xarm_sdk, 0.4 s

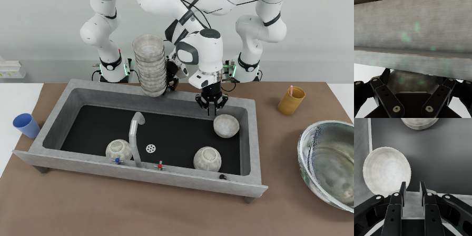R 461 126 121, 26 14 -96, -14 -97 -18, 26. L 348 -127 135, 87 -48 -10, 48 88 -1, 85. Camera 1046 -44 895, -58 2 -81, 1 100 2
right.set_servo_cartesian([461.0, 126.4, 121.2, -169.5, -13.5, -10.6])
right.set_gripper_position(250)
left.set_servo_cartesian([347.5, -127.3, 135.1, -175.0, 84.1, 156.2])
left.set_gripper_position(827)

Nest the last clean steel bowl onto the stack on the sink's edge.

right.set_servo_cartesian([469.1, 135.9, 107.3, -169.8, -14.7, -11.0])
right.set_gripper_position(257)
left.set_servo_cartesian([347.5, -127.3, 135.1, -174.4, 84.1, 156.8])
left.set_gripper_position(792)
